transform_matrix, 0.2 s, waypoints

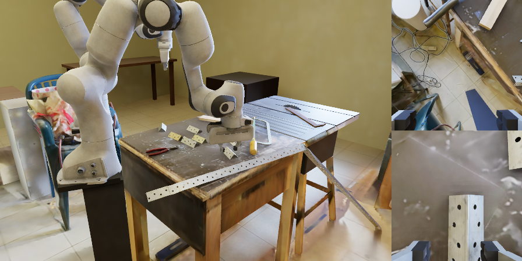R 513 -302 34, -2 2 -100, 100 -2 -2, 47. L 404 369 290, 0 0 -100, -28 -96 0, 77. Camera 42 -1251 521, 30 88 -36, 95 -32 0
right matrix: 0.019 1.000 -0.018 0.513 1.000 -0.018 0.017 -0.302 0.017 -0.018 -1.000 0.034; gripper: 0.047
left matrix: 0.961 -0.275 -0.001 0.404 -0.275 -0.961 0.001 0.369 -0.002 -0.001 -1.000 0.290; gripper: 0.077

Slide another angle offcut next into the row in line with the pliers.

right matrix: 0.020 1.000 -0.005 0.525 1.000 -0.020 0.005 -0.302 0.005 -0.005 -1.000 0.018
left matrix: 0.963 -0.270 0.000 0.404 -0.270 -0.963 0.000 0.369 0.000 0.000 -1.000 0.291; gripper: 0.078
